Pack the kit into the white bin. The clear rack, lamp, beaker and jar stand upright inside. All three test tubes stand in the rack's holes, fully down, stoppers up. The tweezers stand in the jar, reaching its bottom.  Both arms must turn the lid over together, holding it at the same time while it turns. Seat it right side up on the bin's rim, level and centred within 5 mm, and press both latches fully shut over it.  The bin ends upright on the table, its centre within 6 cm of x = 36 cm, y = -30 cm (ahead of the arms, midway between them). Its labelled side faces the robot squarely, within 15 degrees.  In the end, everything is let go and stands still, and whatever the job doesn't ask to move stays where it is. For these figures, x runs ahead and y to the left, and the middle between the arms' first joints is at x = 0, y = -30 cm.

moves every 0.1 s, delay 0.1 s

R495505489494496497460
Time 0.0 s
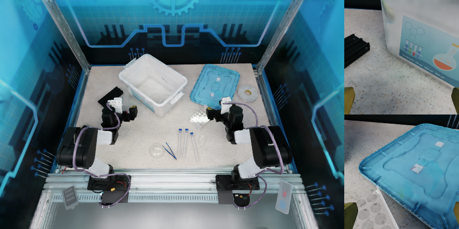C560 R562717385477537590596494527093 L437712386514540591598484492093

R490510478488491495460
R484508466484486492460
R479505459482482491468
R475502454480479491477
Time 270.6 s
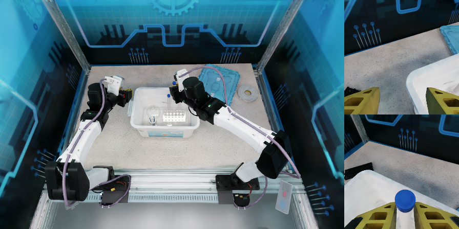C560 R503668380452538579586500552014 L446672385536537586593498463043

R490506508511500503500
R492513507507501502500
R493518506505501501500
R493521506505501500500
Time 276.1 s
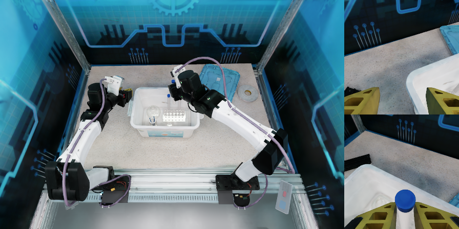C560 R503660378457549576586498550014 L446672385536537586593498463043

R541495465468509503500
R544499464466509503500
R545504463467509503500
R544506462467508503500
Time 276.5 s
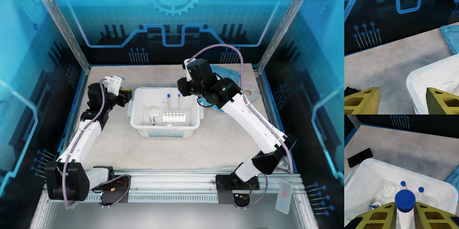C560 R514651372461563568591513541014 L446672385536537586593498463043

R543511464469508502500
R542511466470507502500
R539514471473507502500
R536515474476507502500
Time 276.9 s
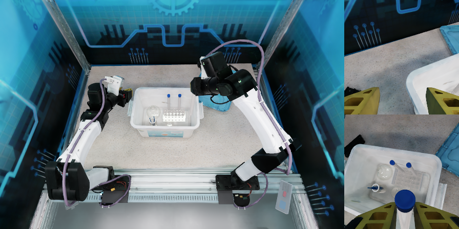C560 R527651367466576556594522528014 L446672385536537586593498463043

R529518476479506502500
R524517478481506503500
R522520478481506503500
R522526477480506503500
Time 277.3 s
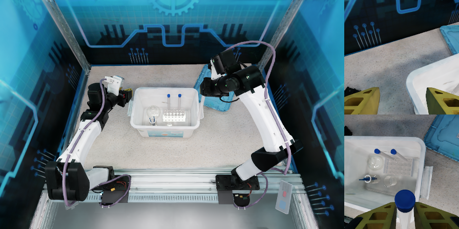C560 R535655366470583547595525517014 L446672385536537586593498463043

R521531475479506502500
R520531474480506502500
R518527474482505502500
R516522474484505502500
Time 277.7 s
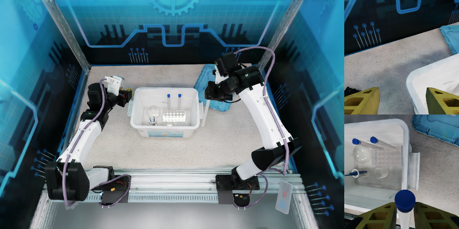C560 R542665365474590535596525507014 L446672385536537586593498463043

R512514475487504503500
R509510475488503503500
R508508476489503503500
R507507477489503503500
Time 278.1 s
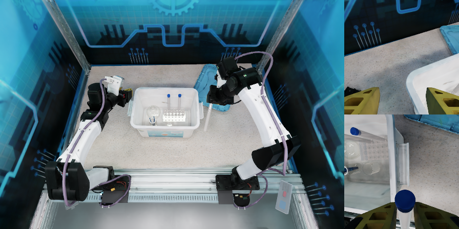C560 R545672363476593528597525502014 L446672385536537586593498463043

R507507477489503503500
R507506477490503503500
R507507477489503502500
R506506478490503502500
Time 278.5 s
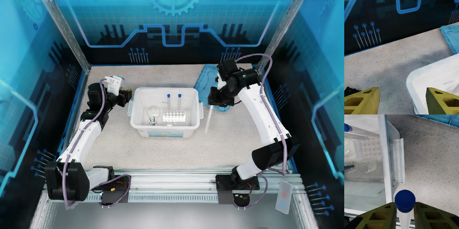C560 R546675363477594524597524499014 L446672385536537586593498463043

R505503479491503503500
R505502479491503503500
R504500480492502503500
R503499480492502503500
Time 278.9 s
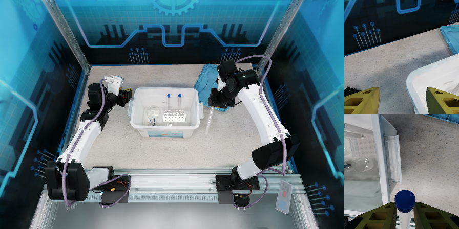C560 R547676362478595523597523498014 L446672385536537586593498463043

R503499480492502503500
R503499480492502503500
R503498482493502503500
R502498484495501502500
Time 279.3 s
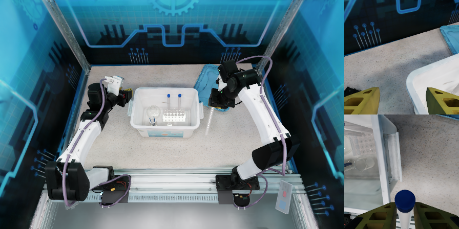C560 R547676361476595520597525497014 L446672385536537586593498463043

R501499489497501501500
R501500494
hold
hold
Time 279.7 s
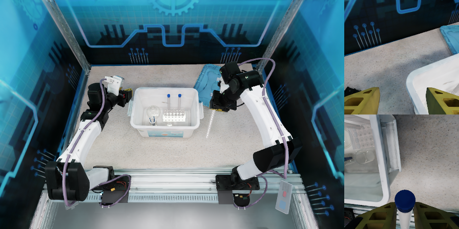C560 R547676357475595517596527495014 L446672385536537586593498463043

hold
R500501502
hold
hold
R500500502
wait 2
R504515499494501498500
R508529496489503497500
R510533496487503497500
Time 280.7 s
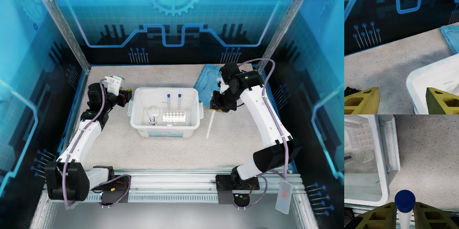C560 R548677357475596515596526494014 L446672385536537586593498463043

R510539497485503496500
R509541498485503496500
R508541497485503496500
R508542497484503496500
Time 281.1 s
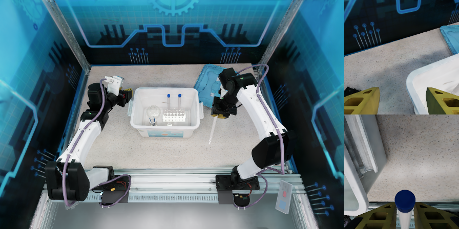C560 R552689355480598501597520486014 L446672385536537586593498463043

R508543497484503496500
R507538497486503497500
R507533497487502497500
R506528497489502498500
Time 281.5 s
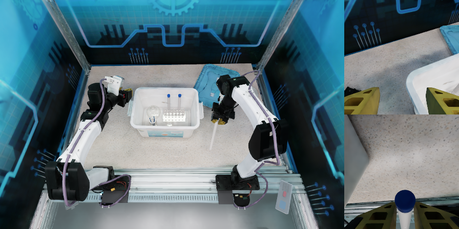C560 R554701353484598485597513481014 L446672385536537586593498463043

R505525497489502498500
R505524495489501498500
R504523495490501498500
R504522495490501498500
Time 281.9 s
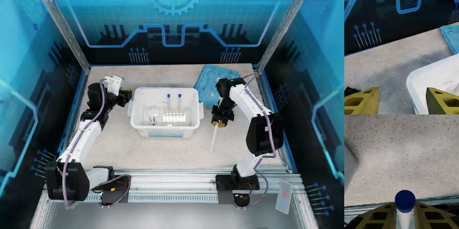C560 R555708353486596477597509478014 L446672385536537586593498463043

R504522494490501498500
R505522494490501498500
R504524497491502498500
R504525501492502498500
